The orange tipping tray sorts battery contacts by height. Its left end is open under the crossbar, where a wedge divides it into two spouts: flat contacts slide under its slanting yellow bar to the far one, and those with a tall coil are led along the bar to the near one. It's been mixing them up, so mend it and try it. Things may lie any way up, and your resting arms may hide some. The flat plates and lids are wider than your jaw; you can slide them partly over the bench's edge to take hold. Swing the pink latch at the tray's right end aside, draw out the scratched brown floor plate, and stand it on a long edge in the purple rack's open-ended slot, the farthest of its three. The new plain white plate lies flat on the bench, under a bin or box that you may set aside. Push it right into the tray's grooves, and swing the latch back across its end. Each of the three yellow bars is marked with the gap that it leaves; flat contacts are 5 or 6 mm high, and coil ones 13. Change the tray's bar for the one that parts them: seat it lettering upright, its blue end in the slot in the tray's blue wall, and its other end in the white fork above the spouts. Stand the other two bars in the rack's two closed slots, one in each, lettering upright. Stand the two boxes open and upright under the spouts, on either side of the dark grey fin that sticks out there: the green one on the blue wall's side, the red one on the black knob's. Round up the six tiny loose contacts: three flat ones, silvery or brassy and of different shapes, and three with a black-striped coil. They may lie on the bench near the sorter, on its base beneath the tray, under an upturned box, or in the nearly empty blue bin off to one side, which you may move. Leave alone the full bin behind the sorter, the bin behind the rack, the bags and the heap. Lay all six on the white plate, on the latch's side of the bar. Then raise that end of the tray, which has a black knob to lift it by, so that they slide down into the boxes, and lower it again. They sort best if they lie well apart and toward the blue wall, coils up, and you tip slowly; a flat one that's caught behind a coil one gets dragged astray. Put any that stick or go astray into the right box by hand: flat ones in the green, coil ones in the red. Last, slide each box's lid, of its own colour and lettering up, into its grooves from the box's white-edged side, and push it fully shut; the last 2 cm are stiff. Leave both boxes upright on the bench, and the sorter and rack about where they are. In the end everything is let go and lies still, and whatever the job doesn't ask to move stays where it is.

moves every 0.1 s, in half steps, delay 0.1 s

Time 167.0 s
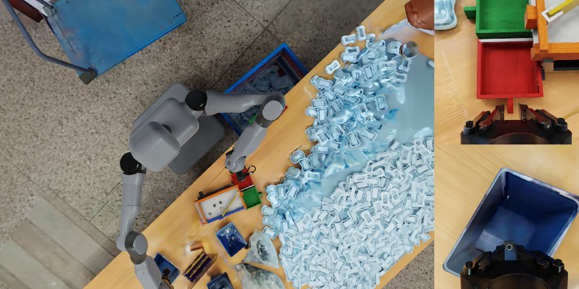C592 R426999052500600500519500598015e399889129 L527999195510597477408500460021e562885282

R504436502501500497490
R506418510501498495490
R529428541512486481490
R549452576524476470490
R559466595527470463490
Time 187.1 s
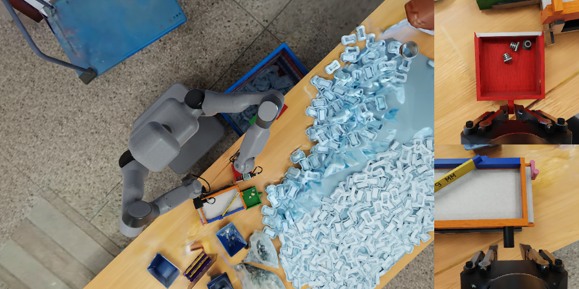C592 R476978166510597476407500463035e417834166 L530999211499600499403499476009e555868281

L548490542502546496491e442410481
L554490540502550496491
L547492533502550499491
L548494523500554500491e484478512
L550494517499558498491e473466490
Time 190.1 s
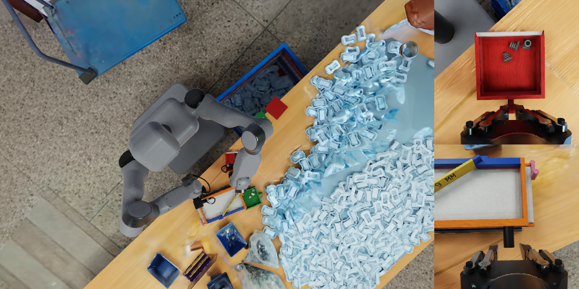C592 R476978166510597476407500463035e417834166 L527999192499600500600501509009e540856251

L501504502502500499517
L502502499500500500514
L503500498500500500505
hold
hold
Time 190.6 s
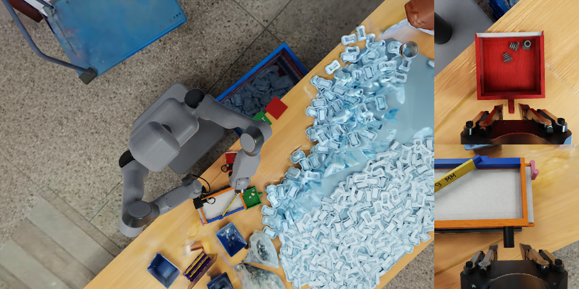C592 R476978166510597476407500463035e417834165 L527999193500600501600500508025e539855250

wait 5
R505498501502510496500 L500482500
R509496504505520492500 L500464500
R524490509506538483500 L508450518495484499500
R531486514509552476500 L516450544494466497500
R534486519513556474500 L532466581494448494500e479442575
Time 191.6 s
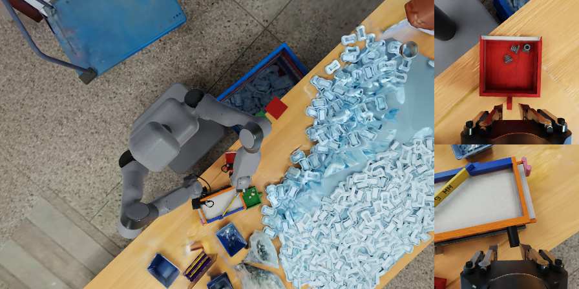C592 R479977167513596477402510485035e415836163 L528995195500600499599500517025e538851255

R534486519514558473500 L536480597491436493500e481450583
R534490519517560474500 L537490615495432496500
R533494520518558475500 L536490616497432502500
R534496519520558474500e498526473 L535494611495432508500
R536498518520558474500e502520483 L536496609493432511500
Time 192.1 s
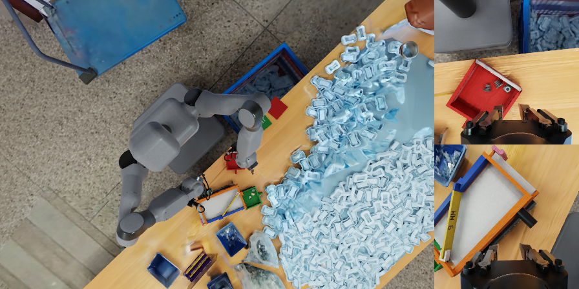C592 R488974172525595481414531542035e410844152 L537990219504600494573502569025e535842279

R532498511519556477500 L535498607485434518500
R529502518525556479500 L534498605478436522500e493538692
R531504517526556478494e508504498 L529500592470444520500e471550698
R535504516528556477494e519482517 L524500581465452516500
R530506508527556482492 L521500571462458511500
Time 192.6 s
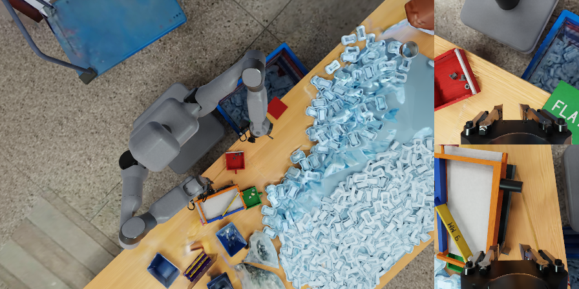C592 R497974177537592486457530585032e411850147 L546990244495597475525526593025e533847319

R529508511529556485495 L522502566458460504500
R532510516532556491500e530510499 L519504563455460499500
R532510516533556497500e532508500 L517504569453460495500
R536512509533558501500 L519506575452456493500
R538512513534558503500 L522510580452452493500
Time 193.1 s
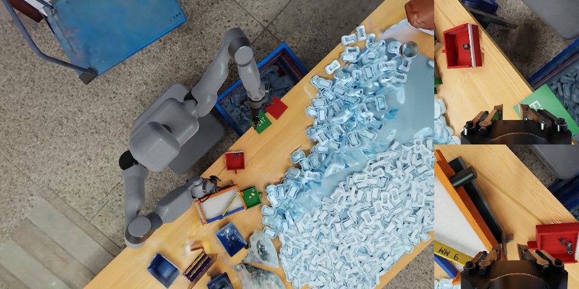C592 R504976181538592492511504599026e417851147 L553989258511577437496564577025e518851339

R538514513535556507500 L525514585458446495500
R536516514534556510500 L526518587462442499500
R537518511531558514500 L525518585463444501500
R536518514530556519500 L525518585463446503500
R539520512528556520500 L524520584457456507500
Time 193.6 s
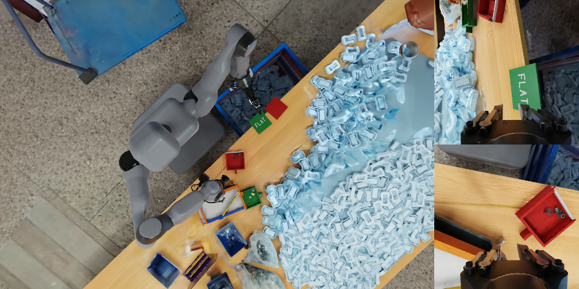C592 R512980186527596504561480577026e427858145 L561990276548547426471588537025e522864347

R541522511528556523500 L524520581452466505500
R537526511525556527500 L521522567459480505500
R538528510522556529500 L513520550468490505500
R537528511521554532500 L513512534478494502500
R537530511519554533500e558572500 L508512525482498501500
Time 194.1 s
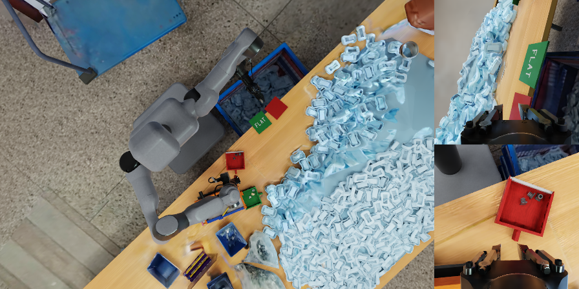C592 R521987191506598520596489526026e442869146 L566993292564521426462592493025e531887351

R529522506513538522500e538566494 L509506523482498501500
R520516507510524513500 L512504521481496500500
R511506503504512507500 L514502524477494500500
R504504502 L513504527475494501500
Re496522489 L515506526475494501500e429552549
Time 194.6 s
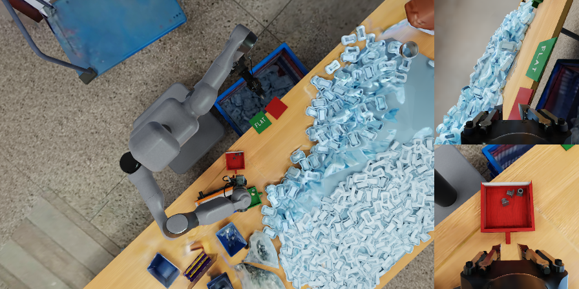C592 R526990192499597526600500505026e449878146 L567994297565509425461589477025e525895357

Re494528485 L514504524477496500500e429550542
R499502505 L511502514487496498500
L508502505
hold
hold
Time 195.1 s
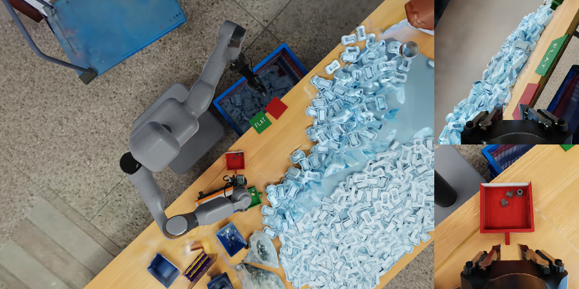C592 R526990192499597526600500505026e449882144 L569994301567500426461585465025e514903364

hold
R498514504
R497526506
R496540509
R495548512e508544493
R495544512e505546492
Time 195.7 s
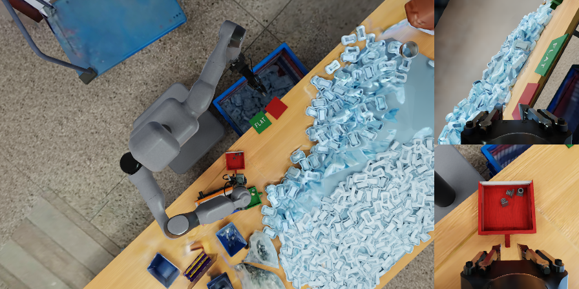C592 R526995193499597525600500505026e450884144 L569994301567500426461586465025e514903364

R496532514
R502514503500500500474
R500504500500500500474
R501502497500500500484
R499502498500500500492
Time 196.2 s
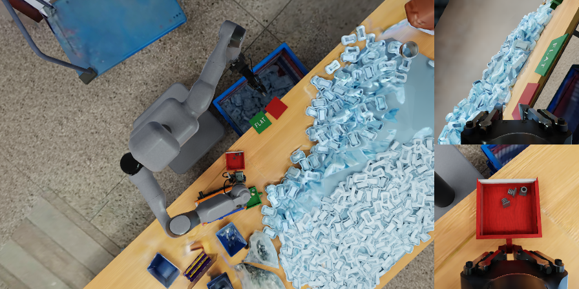C592 R525999195498597526600500505009e451890144 L569994301567500426461586465025e513904364

R500502500500500500492
R500502500500500500492
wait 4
L502506496506500494500
L506512494511500487500
L513524487523500472500e438536525
L519534482535500461500e418552530
L529530483535498456500
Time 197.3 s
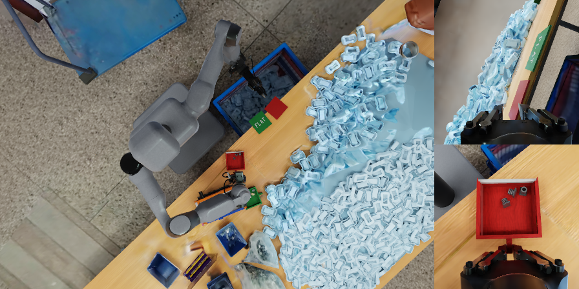C592 R526999195498597526600500505009e451890144 L570999299566502425474594479025e508908366

L532528476533500457500
L533520469521500473500e455554506
L533510465509500488500e456546505
L534494471500498493500
L531494470
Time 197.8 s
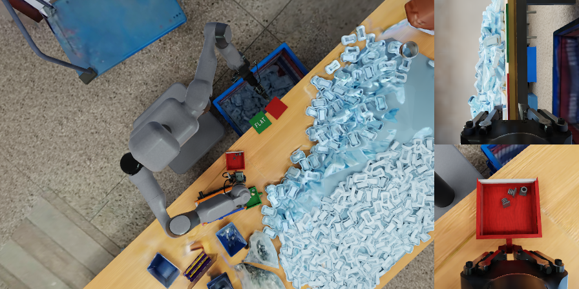C592 R526999195498597526600500505009e451890144 L578999292567501425498600499025e497920369

L516496484499500498474
L504496491499500498474
L498498497500500500485
hold
hold
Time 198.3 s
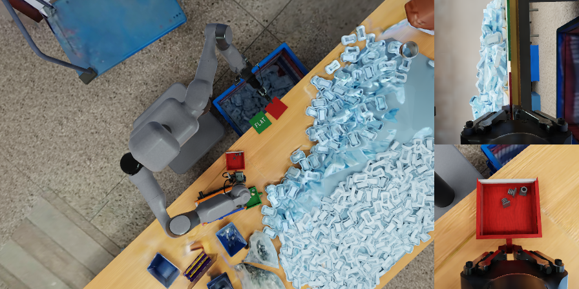C592 R526999195498597526600500505009e451890144 L581999289567500426499600499004e498921368

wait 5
L500482500
L500466500
L498438497497500502497
L495420496496500505497
L479430484484500521497e474430511
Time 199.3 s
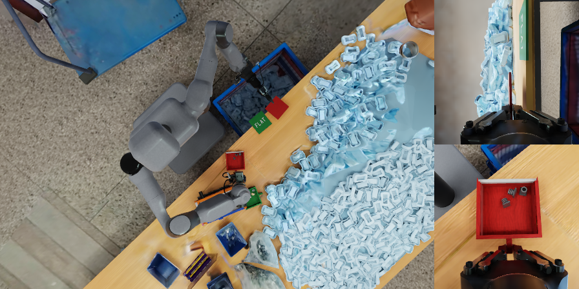C592 R526999195498597526600500505009e451890144 L581995289567500426498600498004e498914369

L465446476475498536497e466442509
L455458471466496548497
L449466465461496553497
L447472461460494554497
L448474463460494554497
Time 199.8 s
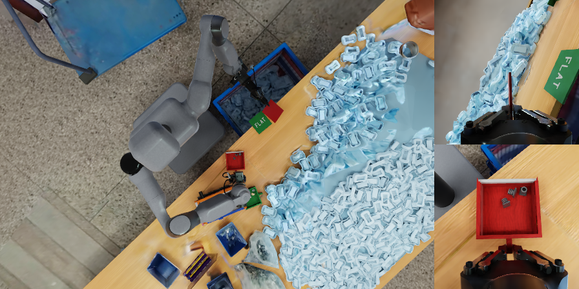C592 R526999195498597526600500505009e451890144 L571985283569506428462588471004e493899371

L447478461458496555497
L446482464458496555497
L453488467463498547497
L459492471469500542497
L472496480478500529497
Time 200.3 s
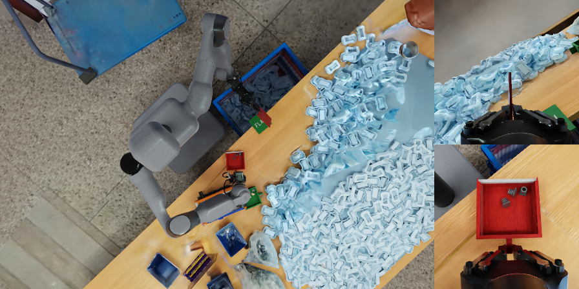C592 R526999195498597526600500505009e451890144 L559980274567512427431545444004e494890369

L479496484485500518497
L481498488486500520497
L478498487482502525497e355536530
L479488484470498532497e339548523
L474486476465498539497
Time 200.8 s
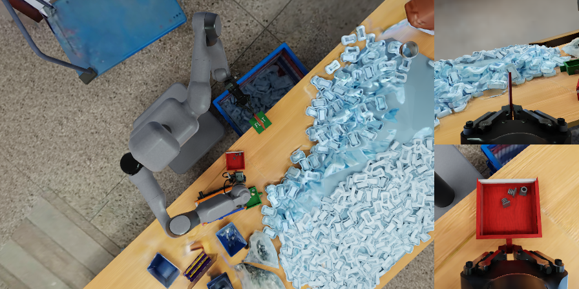C592 R526999195498597526600500505009e451890144 L552981270562517424422517440004e484891371

L464490470462500546497
L456498468460504551497e496504500
L457502470460506554497e516500500
L458504469463508555497
L457512470465510555497
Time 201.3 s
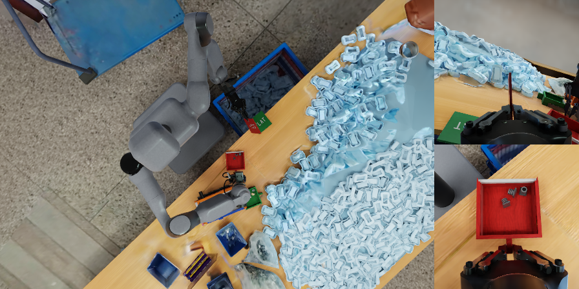C592 R526999195498597526600500505009e451890144 L542979262553515417426460446004e476894372

L454518474466510557497e502524503
L457522474469512558497e484538505
L467516475467510554497
L465522472468514556497
L460530472469516558497
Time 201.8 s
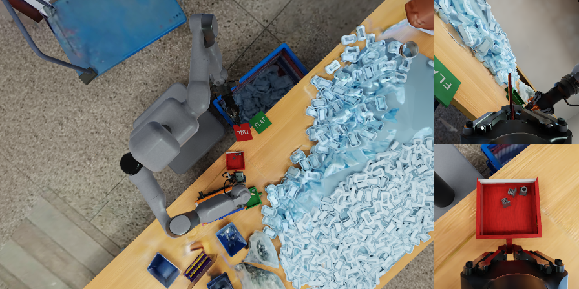C592 R526999195498597526600500505009e451890144 L530982254536511407457414473004e483900372

L463534473471516554497
L466536474473516553497
L476538470480514542497
L483540468487510529497
L494532474492504514497
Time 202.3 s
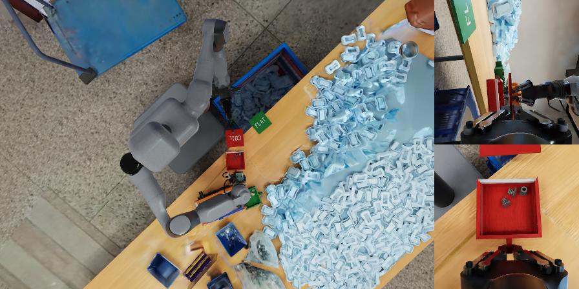C592 R526999195498597526600500505009e451890144 L521989246520502402498400498004e495913370

L501526478e471550498
L504520486e462536502
L507510491
L503506498
L500504500
